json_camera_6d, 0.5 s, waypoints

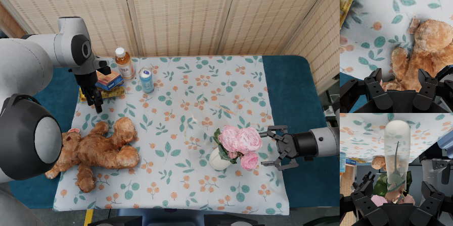R 306 124 705, -93 18 33, 4 92 -40, 85. L -302 -28 833, 2 82 58, 68 41 -61, 66. Camera 880, -2 -39 -92
{"right": {"position": [0.306, 0.124, 0.705], "rotation": [0.376, 0.354, 0.856, 0.041, 0.917, -0.397], "gripper": 0.085}, "left": {"position": [-0.302, -0.028, 0.833], "rotation": [0.733, -0.406, 0.545, 0.680, 0.411, -0.607], "gripper": 0.066}}

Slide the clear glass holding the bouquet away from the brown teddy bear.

{"done": true}
